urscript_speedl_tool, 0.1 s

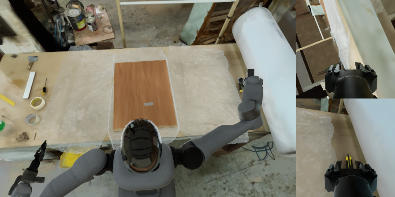R 755 1101 797, 30 72 63, 95 -26 -16, 46. L -697 1160 300, 8 19 98, -36 92 -14, 45. Camera 1209, 0 87 49, 100 0 0

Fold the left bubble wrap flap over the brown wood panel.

speedl(in_tool([0.000, 0.000, 0.000, 0.00, 0.00, 0.00]), a=5) # right
rq_move(143) # right
speedl(in_tool([-0.053, -0.055, -0.018, 0.06, 0.29, 0.59]), a=5) # left
rq_move(143) # left
